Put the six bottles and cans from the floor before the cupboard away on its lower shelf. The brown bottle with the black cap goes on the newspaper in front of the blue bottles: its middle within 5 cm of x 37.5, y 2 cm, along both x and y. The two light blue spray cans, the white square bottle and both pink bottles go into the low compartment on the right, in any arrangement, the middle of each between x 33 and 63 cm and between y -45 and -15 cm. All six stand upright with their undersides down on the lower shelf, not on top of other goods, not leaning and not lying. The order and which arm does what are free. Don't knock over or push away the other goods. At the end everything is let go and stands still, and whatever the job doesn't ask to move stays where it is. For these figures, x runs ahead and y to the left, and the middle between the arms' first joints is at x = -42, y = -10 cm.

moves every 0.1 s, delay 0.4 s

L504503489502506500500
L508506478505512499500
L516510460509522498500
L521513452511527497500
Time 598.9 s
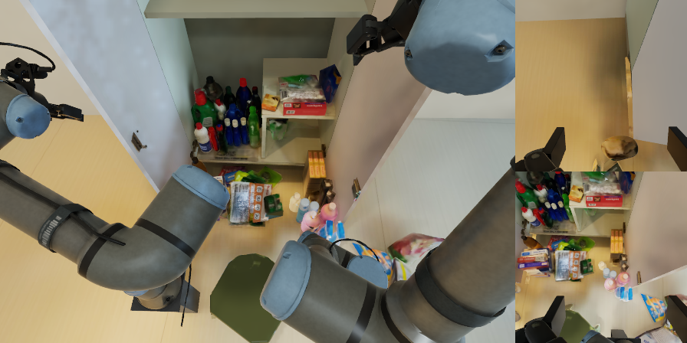C558 R546576360499588547600501500088 L354647396501587549600501496088

L528515448513532496500
L533517451513533495500
L542518458514533493500
L547519463514533491500
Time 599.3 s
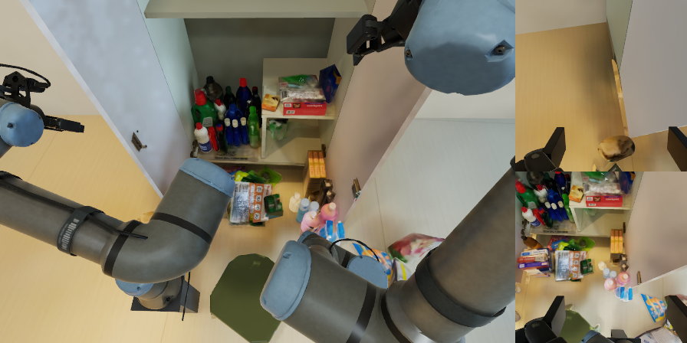C558 R546576360499588547600501500088 L359650384515582555596500473088

L555521473513532488500
L560522479512532487500
L569524488511531485500
L574525492511531484500
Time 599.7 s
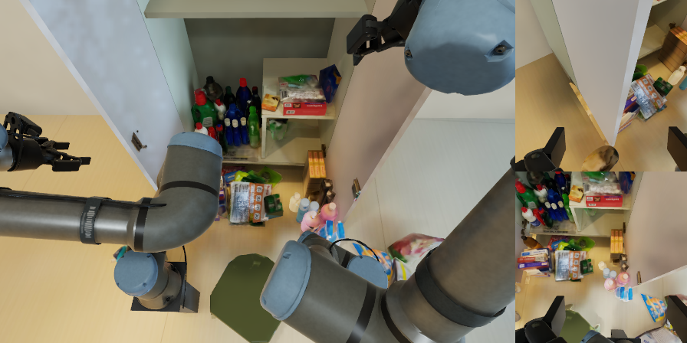C558 R546576360499588547600501500088 L371656370541572556581500441088

L576528498508528485500
L574531500506525487500
L571536504503520490500
L569539506502517492500
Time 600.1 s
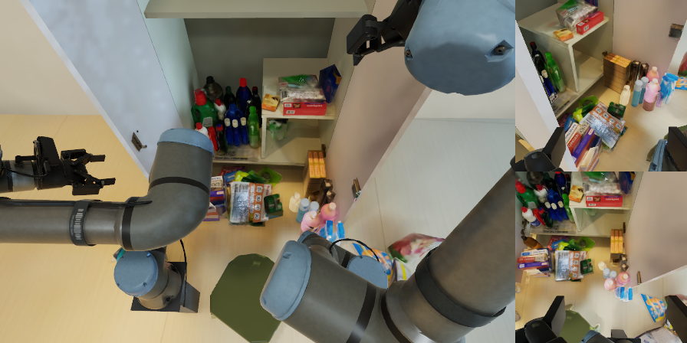C558 R546576360499588547600501500088 L393664362572554543551500414088

L566543510501512496500
L565546513501509499500
L562548516500506501500
L561549516500505502500
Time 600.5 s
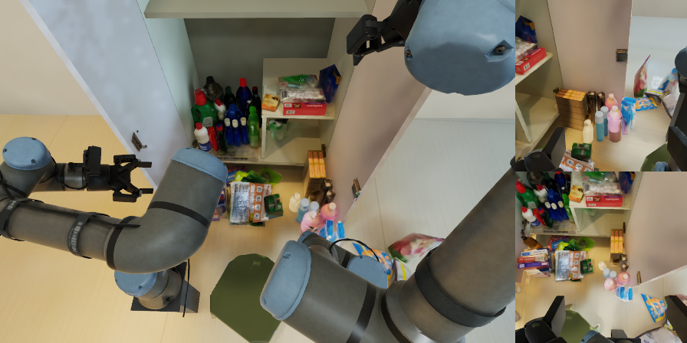C558 R546576360499588547600501500088 L423678362590538519521500402088

L561549516499505502500
L561549516500504503500
L561549516499504502500
L561549516500504503500
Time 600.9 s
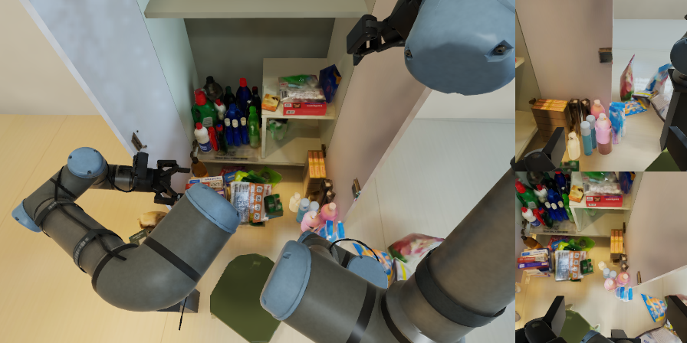C558 R546576360499588547600501500088 L443692366592538511512500401088

L561550516499504502500
L558547515499504502500
L539532509
L535531508
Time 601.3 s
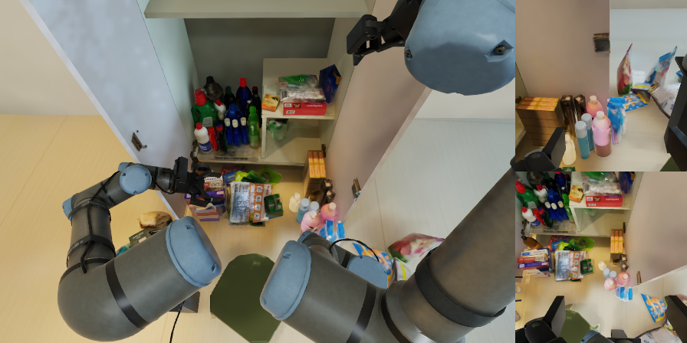C558 R546576360499588547600501500088 L465711372591541506506501400088

L523521505
L534531506500501499500
L525521505
L533532506499501498494
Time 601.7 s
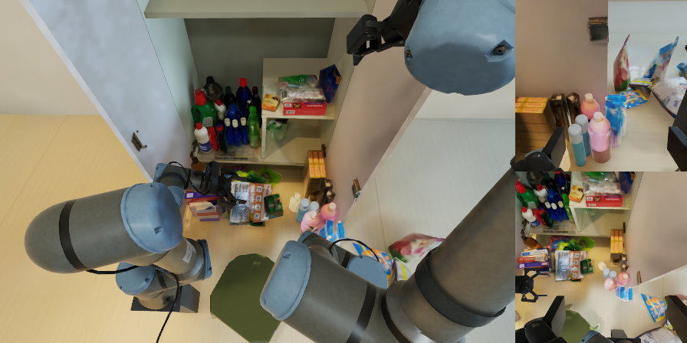C558 R546576360499588547600501500088 L483726377590543502502500400088

L523522504499500498494
L532533506499499498494
L523522504
L533535505500499497494
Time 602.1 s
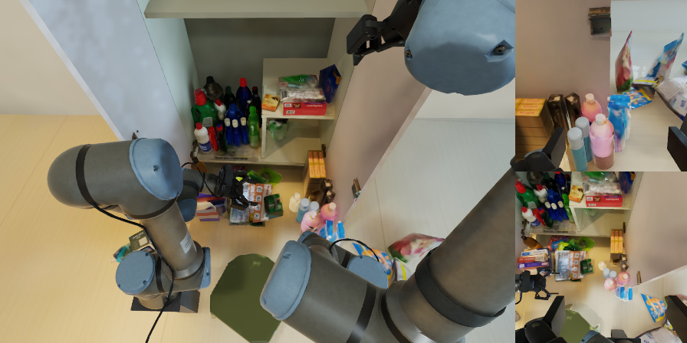C558 R546576360499588547600501500088 L493735379590543502501501400088

L522524503500499497495
L533538504500498495495
L538543505500496494493
L550560506500495491493
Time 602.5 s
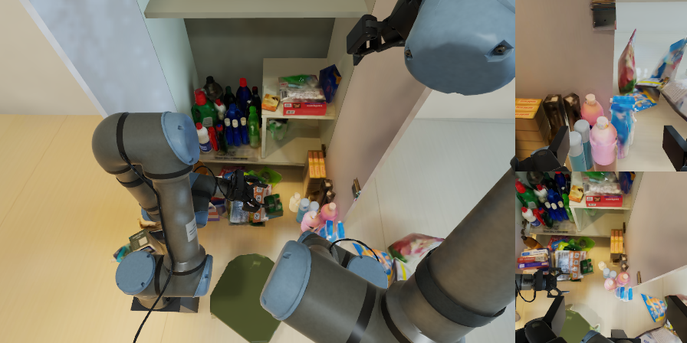C558 R546576360499588547600501500088 L504746381591541503503500400081

L547560504500494490486
L545560503501493490492
L543559502501493489485
L542558503501493489492
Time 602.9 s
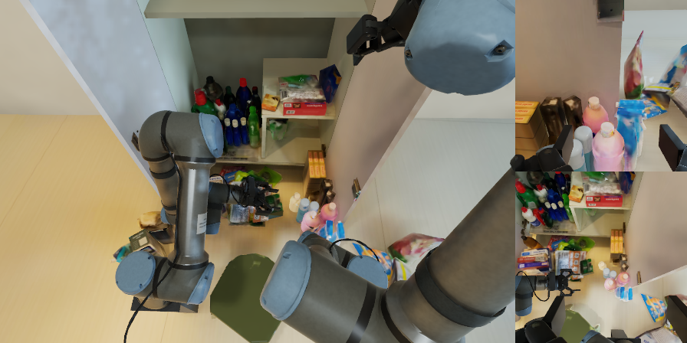C558 R546576360499588547600501500088 L516759382594535506506500400073

L534548502501494491488
L528539501501495493495
L514521500501497496500
L506509500
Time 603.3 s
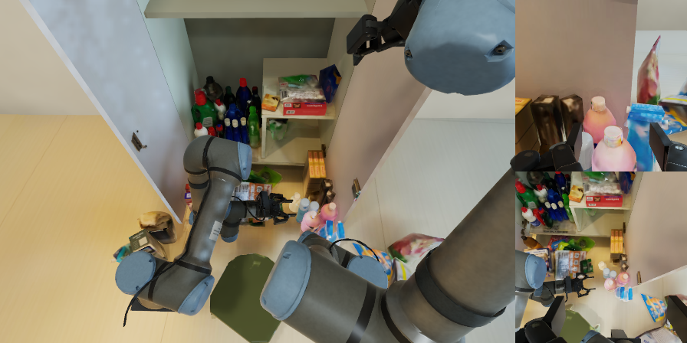C558 R546576360499588547600501500088 L532780383597522514514500401057

hold
hold
hold
hold
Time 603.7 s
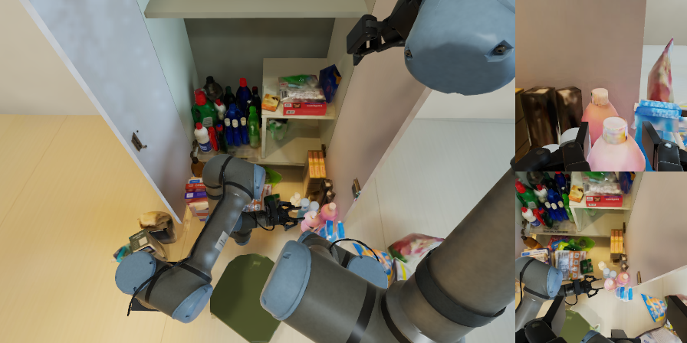C558 R546576360499588547600501500088 L541793384597514520520500402049

L510508502
L520516503
L529523504
L530522504
L528516504
L524510504
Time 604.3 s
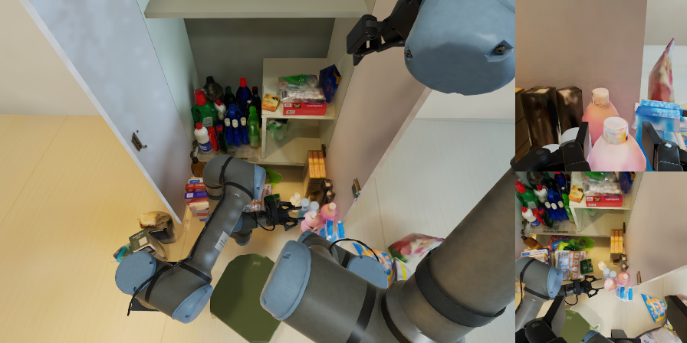C558 R546576360499588547600501500088 L543794384597514520520500402049

L515504502
L510502502
L504501500500500500460
L502501500500500500460
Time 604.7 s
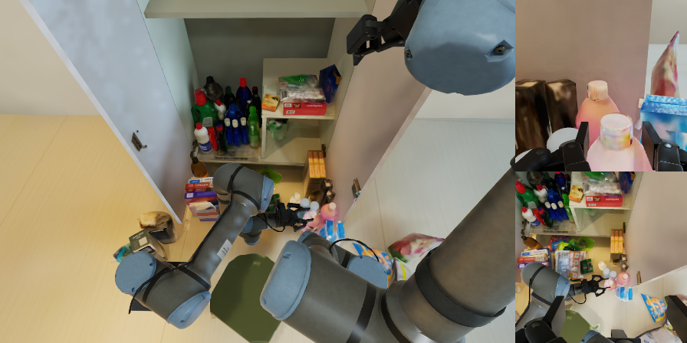C558 R546576360499588547600501500088 L553801386597514520520500402049

L500501499500500500460
L500501499500500500468
L500501499500500500475
L500501499500500500475
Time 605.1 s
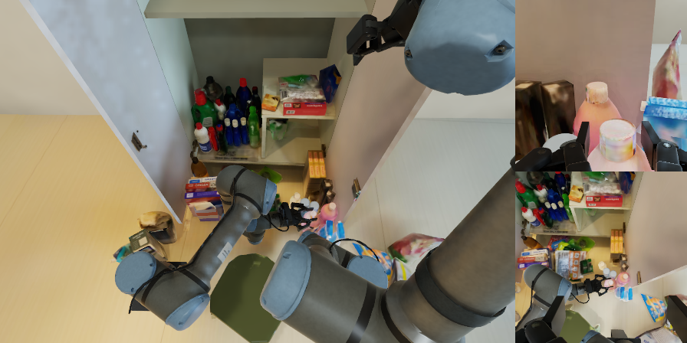C558 R546576360499588547600501500088 L556801386597514520520500402032

L501501500500500500475
L501500500
hold
hold
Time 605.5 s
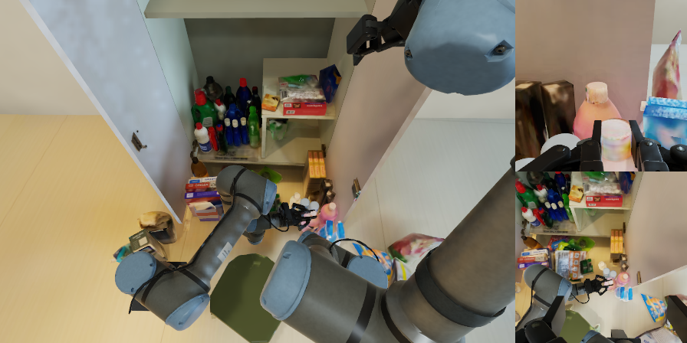C558 R546576360499588547600501500088 L556801386597514520520500402026

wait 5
L497488499
L493475498500499501490
L485459496500497500490
L479453497500495500490
L473451496500494499490
L472451496501494500490
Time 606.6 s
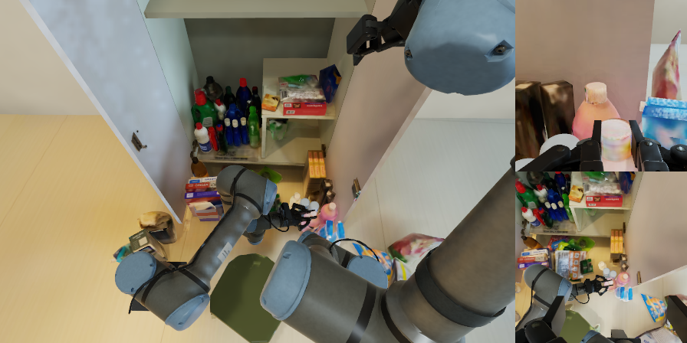C558 R546576360499588547600501500088 L556800386597514520520500402026

L468452502501490500490
L464452508501485500490
L459460521500477500490
L456466528501472499490
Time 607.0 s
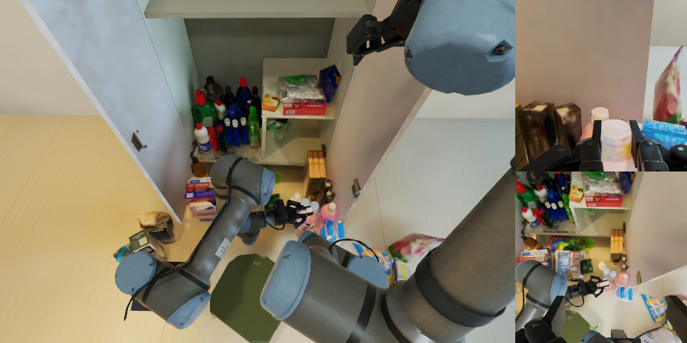C558 R546576360499588547600501500088 L548784384596514525526499403026

L459475539501469500490
L463478542501469500490
L470483550500469500490
L474485555500469499490
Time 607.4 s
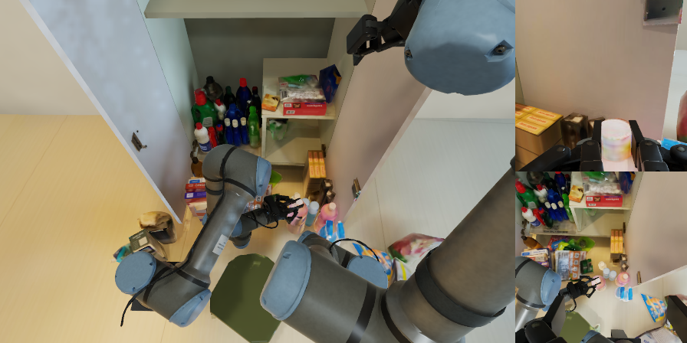C558 R546576360499588547600501500088 L535769388588515545546500411025

L483489562501469499490
L488491566501470500490
L495495569501472500490
L499497570501473500490
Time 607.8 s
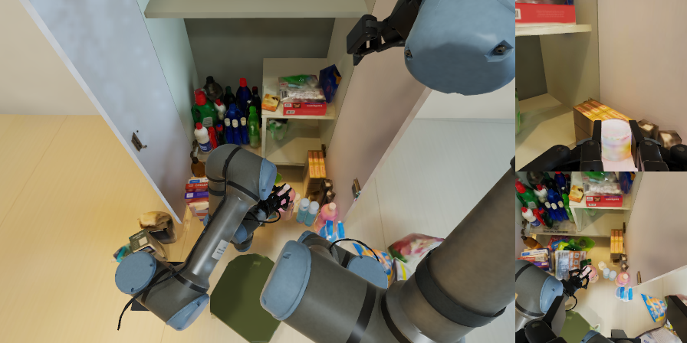C558 R546576360499588547600501500088 L522763404563515576577500436025

L504499569501475499490
L504502568500475499490
L504502566500476499490
L504502565500477500490
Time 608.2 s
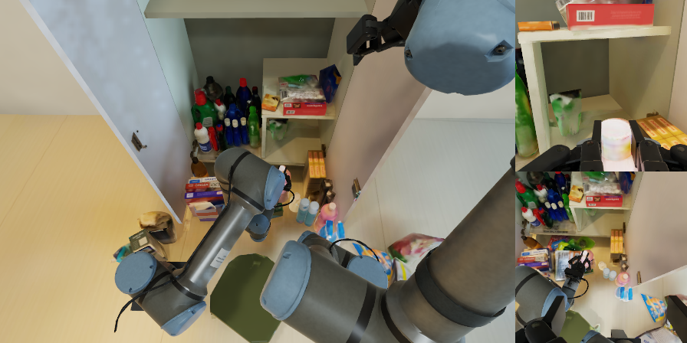C558 R546576360499588547600501500088 L518761432527514595596500472025

L504502554501481500490
L503501544500485500490
L501500523500491500490
L501499509500496500490
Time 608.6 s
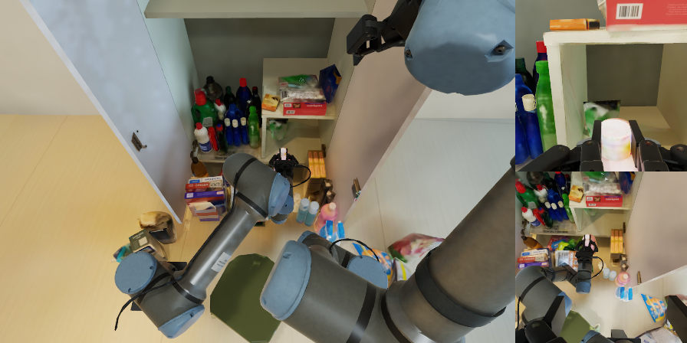C558 R546576360499588547600501500088 L520762453501515599600500499026

hold
hold
hold
hold
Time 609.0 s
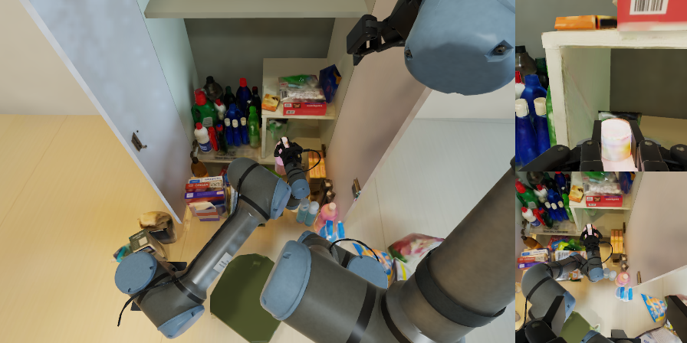C558 R546576360499588547600501500088 L521763467483515597599501517025

L500500513
L499501525
L498503540
L498504545
L498504549
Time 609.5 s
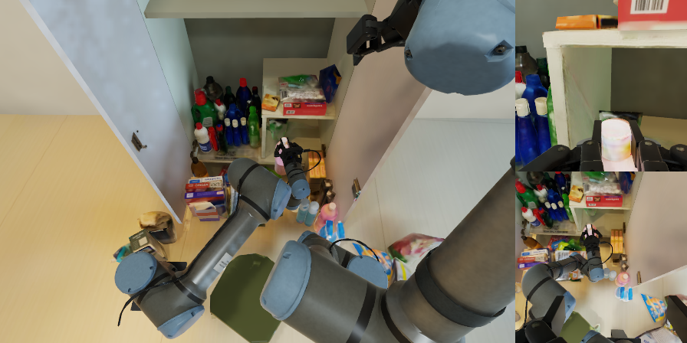C558 R546576360499588547600501500088 L521763467483514598599500517025

L497504548
L494503544
L492503540
L489503536
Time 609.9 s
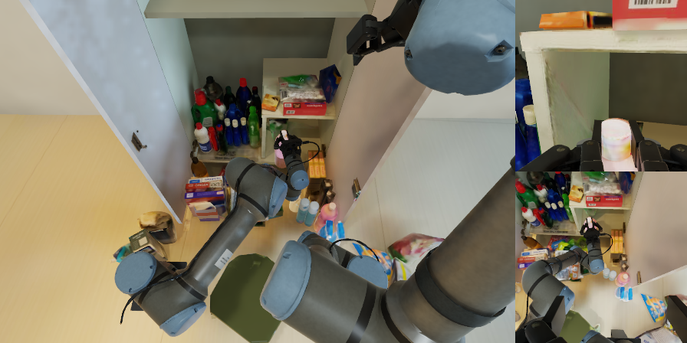C558 R546576360499588547600501500088 L521763481483514598599500517025

L488503534
L488503530
L489503526
L493504516
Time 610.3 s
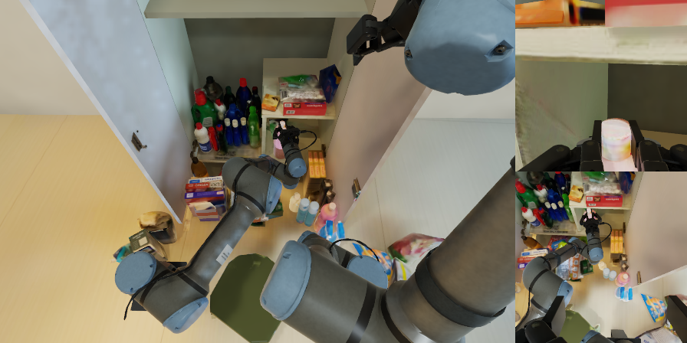C558 R546576360499588547600501500088 L520764496483514598599500517025

L496505507
L499506501
L499506501
L500503501
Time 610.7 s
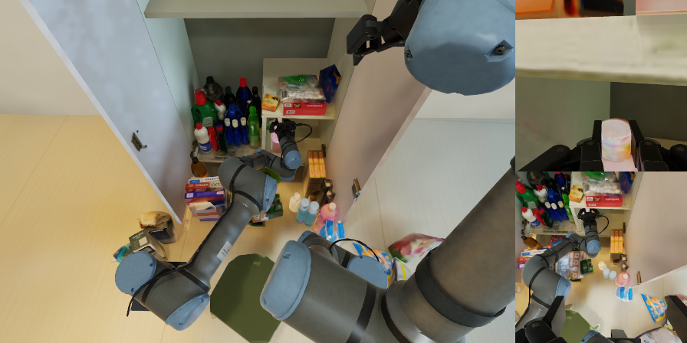C558 R546576360499588547600501500088 L516766507483514598599500517025

hold
hold
hold
L499501500
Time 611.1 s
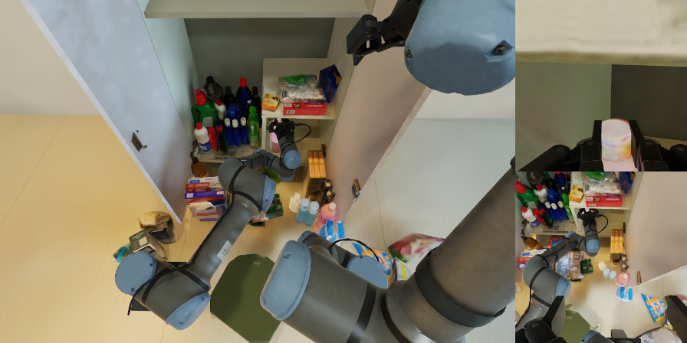C558 R546576360499588547600501500088 L516767508483514598599500517025

L499502500
L499503500
L500504500
L500500500
hold
L500499499
hold
L500498500
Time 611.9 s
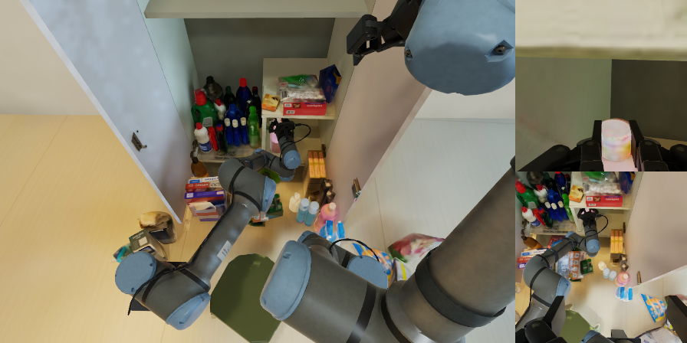C558 R546576360499588547600501500088 L516767508483514598599500517025

L500498500
L500498500
L500498500500500500524
L500498500501500500524
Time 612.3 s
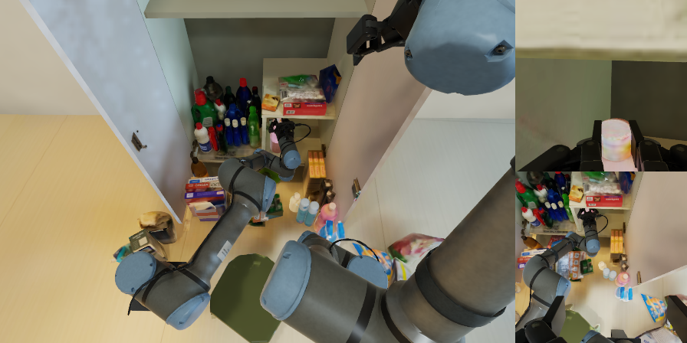C558 R546576360499588547600501500088 L516767508483514598599500517025

L500498500501500500524
L501498500500500500516
L500502500
hold
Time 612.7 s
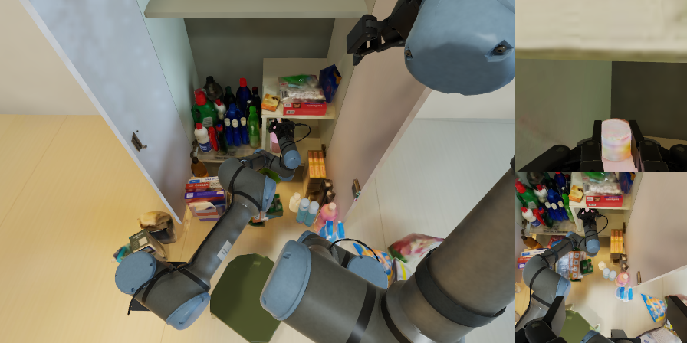C558 R546576360499588547600501500088 L515767508483514598599500517029

hold
hold
hold
hold
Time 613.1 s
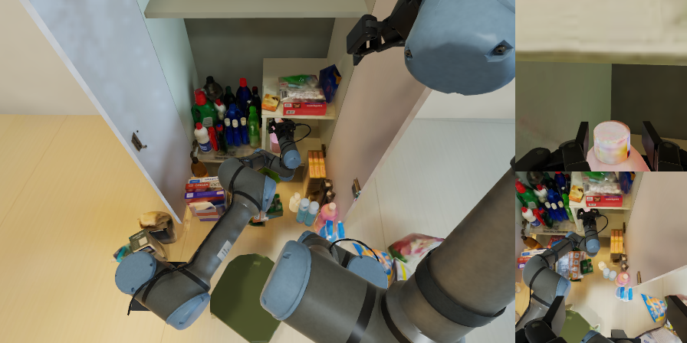C558 R546576360499588547600501500088 L516767508483514598599501517049

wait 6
L503499486
L505499473
L509499457
L510499452
L511498448
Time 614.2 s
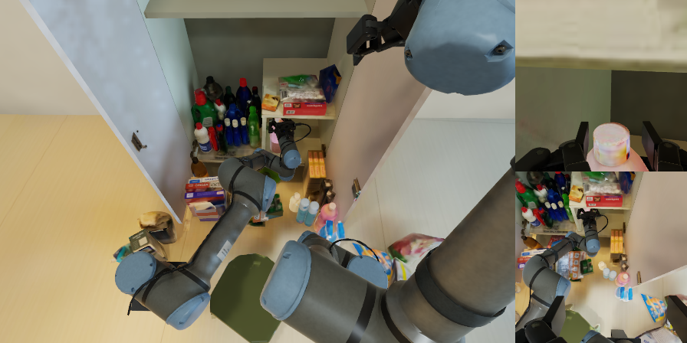C558 R546576360499588547600501500088 L516767507483514598599500517049

L510498448
L515501446500507499500
L520504444499514499500
L528508446497524500500
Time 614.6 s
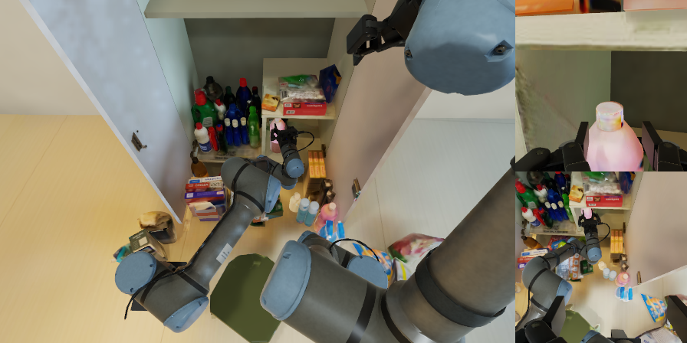C558 R546576360499588547600501500088 L518766493483514598599501517049

L532510449496529501500
L534513451497533501500
L532513452497533500500
L532515450497533501495
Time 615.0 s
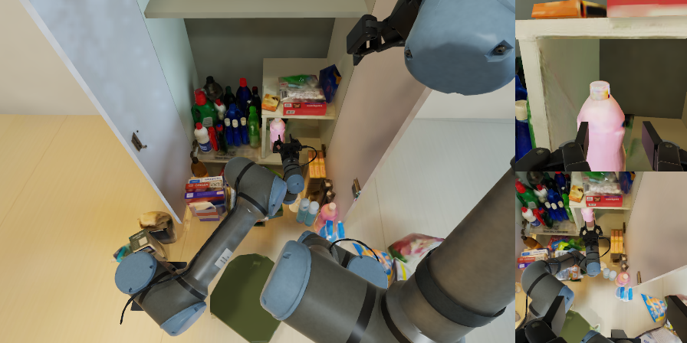C558 R546576360499588547600501500088 L523766473494515599600500506049

L532515449497533501495
L531517447498533501495
L530518447499533501500
L530522444499533501500
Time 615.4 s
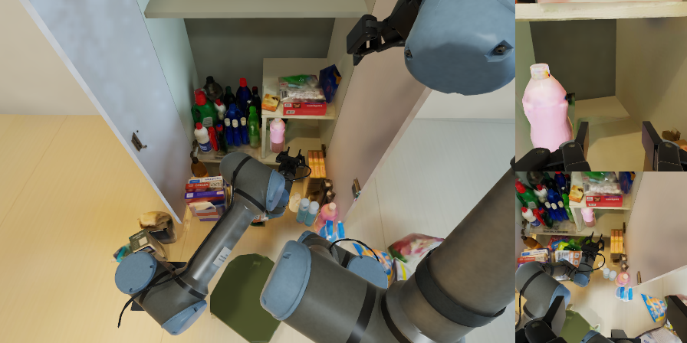C558 R546576360499588547600501500088 L535770455533519592594500466049

L530524442499534501500
L529526440499534501500
L528527439500534501500
L527528440500532500500
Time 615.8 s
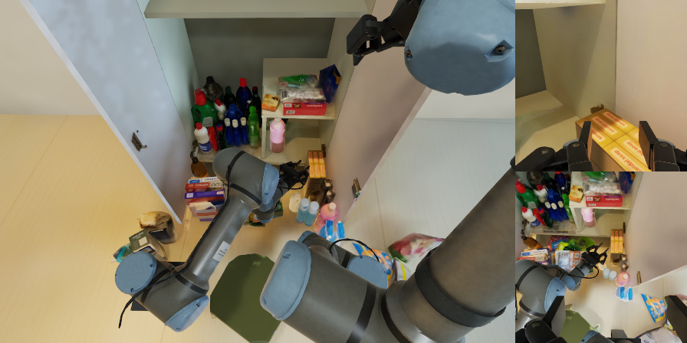C558 R546576360499588547600501500088 L547775436568521571572500431044

L526527440500531499500
L520524450500526499500
L516520458500521499500
L509513477499511500500
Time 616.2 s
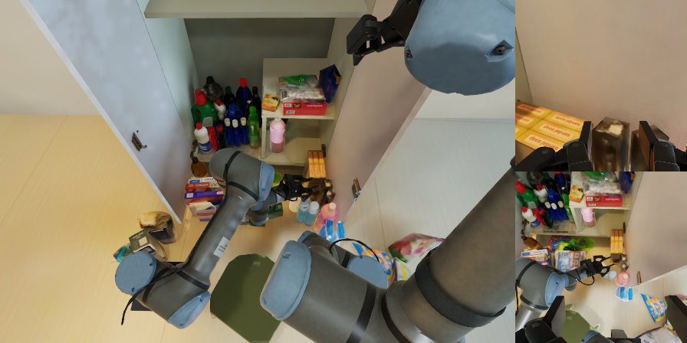C558 R546576360499588547600501500088 L558785412592522531532501405044

L504507489499505500500
L500503498
L499502498
L499503498
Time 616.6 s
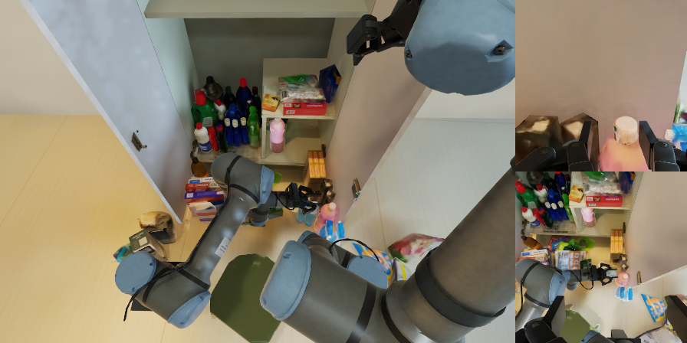C558 R546576360499588547600501500088 L564791398598520507507501400044

L499503498
L499502499
hold
hold
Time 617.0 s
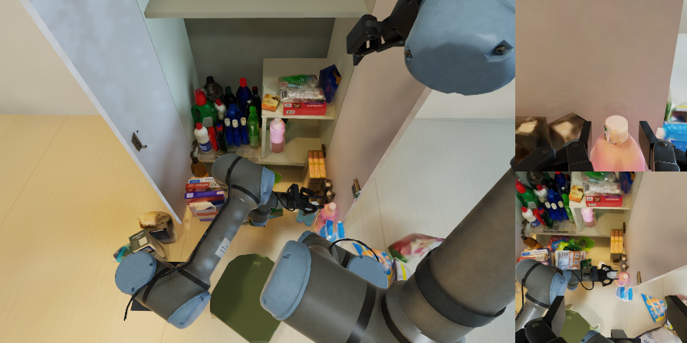C558 R546576360499588547600501500088 L565792396598520504504500400044

hold
L510509500
L520517500
L529522500
L530521500
L528515500
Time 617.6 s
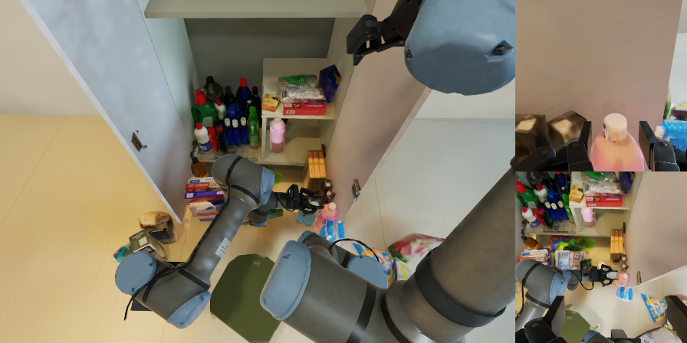C558 R546576360499588547600501500088 L565792396598521504504500400044

L525509500
L516503500
L510501500
L504500500500500500460
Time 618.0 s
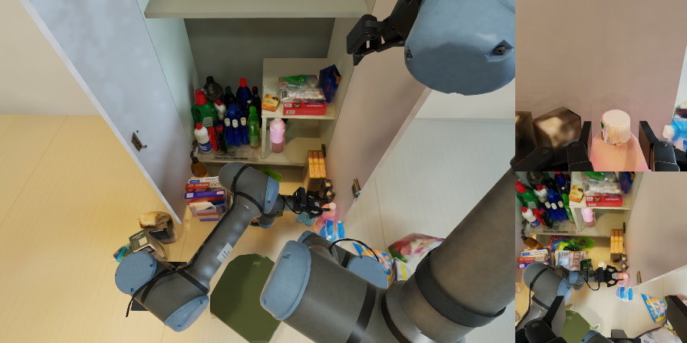C558 R546576360499588547600501500088 L575800396598521504504500400044

L503499500500500500460
L501499500500500500460
L501499500500500500472
L501499500500500500476
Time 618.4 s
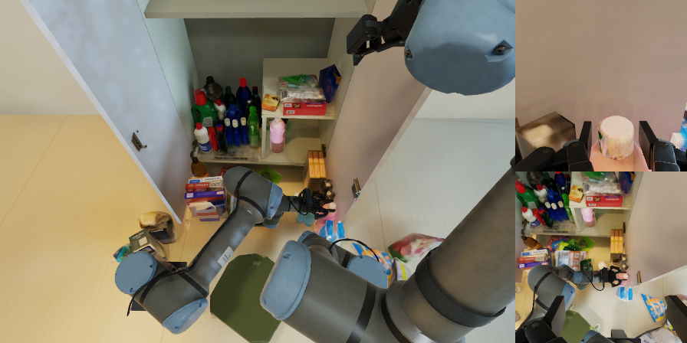C558 R546576360499588547600501500088 L579801396598521504504500400043

L501499500500500500476
L501499500500500500476
hold
hold
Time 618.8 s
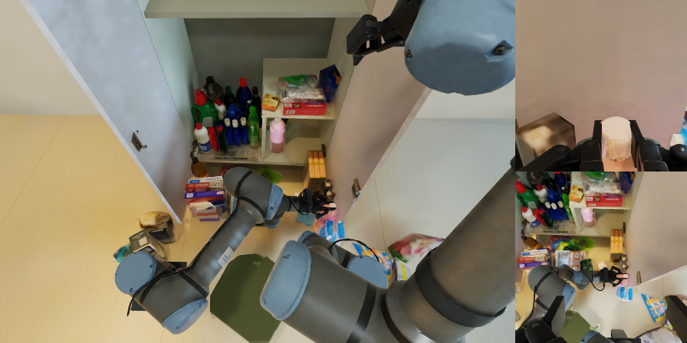C558 R546576360499588547600501500088 L579801396598521504504500400025

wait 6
L499488499
L498476497
L497461495
L497455495
L497449496501498500490
L498447497501496500490
L500444499501495499490
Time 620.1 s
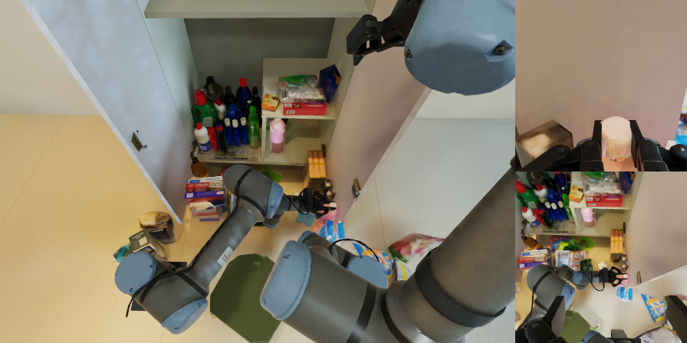C558 R546576360499588547600501500088 L579795395598521504504499400025

L500443499500495499490
L500442500500496499490
L499442499500496500490
L500443500501496500490
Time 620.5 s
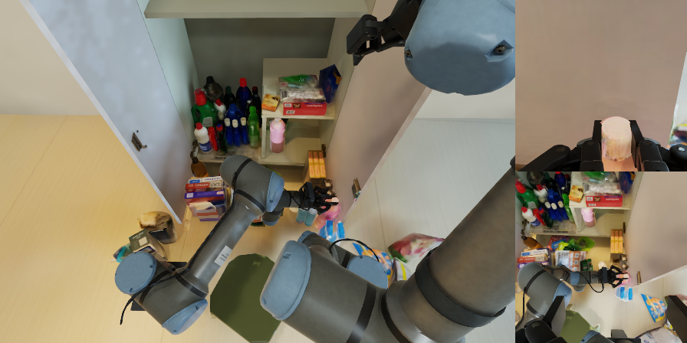C558 R546576360499588547600501500088 L578780393597521507507500400025

L500443499501495500490
L498443500501495500490
L496443500500495500490
L476456507500492499490
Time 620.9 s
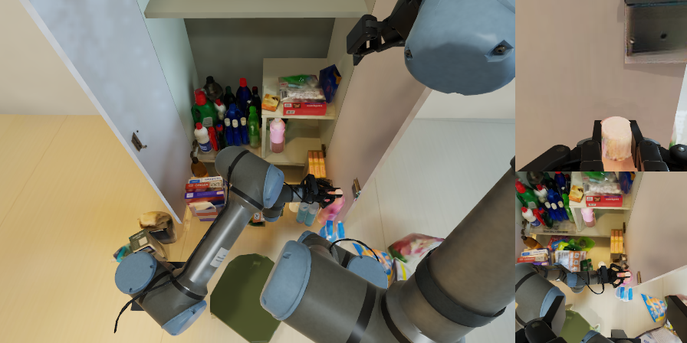C558 R546576360499588547600501500088 L577757393597521513513500401025

L457469513500488499490
L439487520501486499490
L435494521501486500490
L434502525501484500490
